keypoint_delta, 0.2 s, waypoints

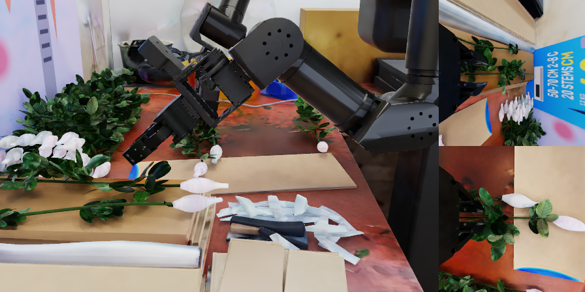R -60 409 1195, -13 99 -2, -98 -13 -14, 20. L -147 287 749, -75 65 8, 11 0 99, 40. Camera 452, 0 34 94, 100 0 0

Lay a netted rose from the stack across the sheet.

R499464505504501500495499499 L451515506506507494507507506
